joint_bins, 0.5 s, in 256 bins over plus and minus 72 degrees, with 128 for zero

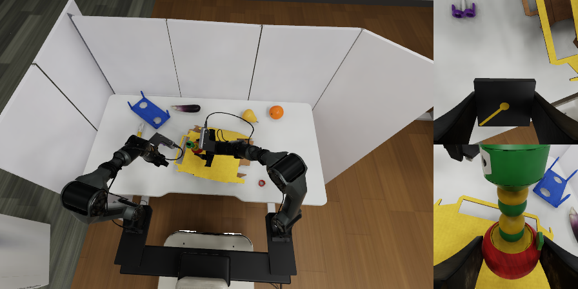R joints 38 105 -55 -73 -26 27, 294 64 155, 26 79 -56, 94 -7 34, 58. L joints -13 76 -40 5 47 10, 236 248 142, 20 -2 -98, -47 -88 -8, 53. Camera -153 -38 1067, 46 2 -89, 5 -100 1

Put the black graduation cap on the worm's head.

128 128 128 128 128 128 120 112 124 113 126 137 173 123
